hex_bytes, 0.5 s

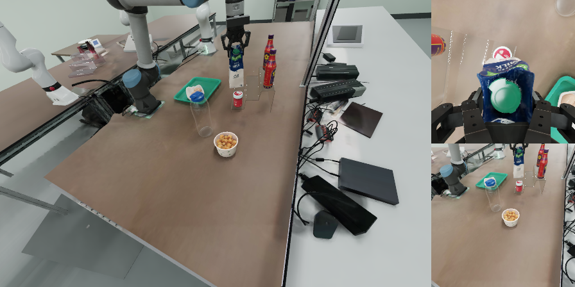R 64 303 826, 0 100 0, -100 0 -8, 50. Camera 622, -9 76 64, 99 12 0

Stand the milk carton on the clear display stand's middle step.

6136008F080080394B696
